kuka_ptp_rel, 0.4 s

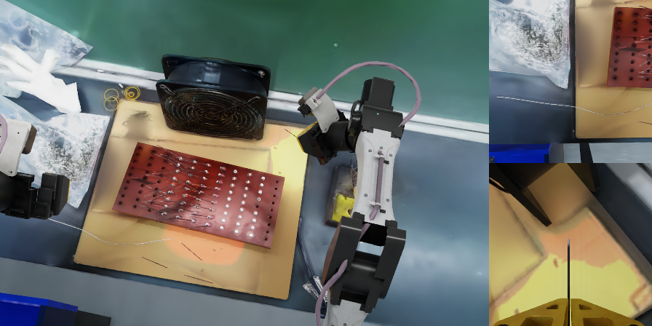R joints -3 142 123 -63 -43 -53, 514 -145 73, 15 68 -72, 82 -49 -30, 0. L joints 13 78 97 -84 6 12, 276 276 307, 44 0 -90, -1 -100 -1, 94. Camera 95 -97 1102, 32 6 -95, 17 -99 0

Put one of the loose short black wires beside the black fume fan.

R: PTP_REL {A1 0.32, A2 1.47, A3 -0.23, A4 1.65, A5 -0.41, A6 0.18}
